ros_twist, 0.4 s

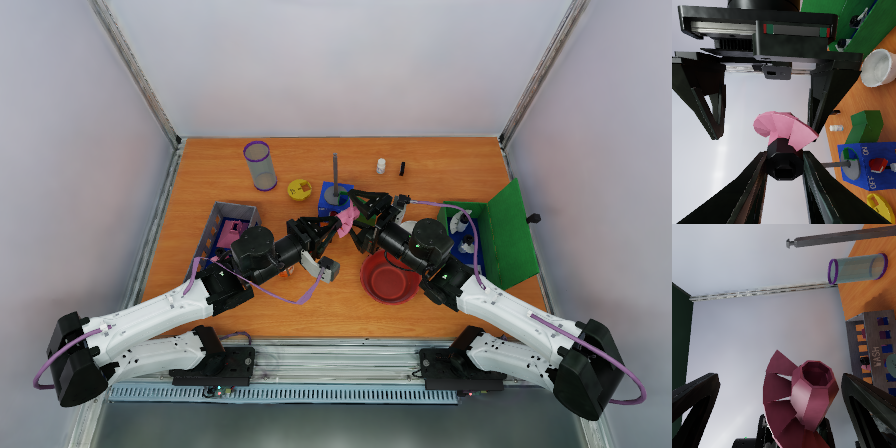R 254 -32 319, 64 77 1, -8 8 -99, 92. L 221 10 306, 61 -78 -14, -12 8 -99, 27. Camera -160 -12 966, 51 2 -86, 1 -100 -1

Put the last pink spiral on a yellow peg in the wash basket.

right_twist: {linear: {x: 0.000, y: -0.001, z: 0.000}, angular: {x: 0.00, y: 0.01, z: 0.00}}
right_gripper: {position: 0.092}
left_twist: {linear: {x: 0.001, y: 0.004, z: -0.006}, angular: {x: 0.01, y: 0.02, z: -0.01}}
left_gripper: {position: 0.020}
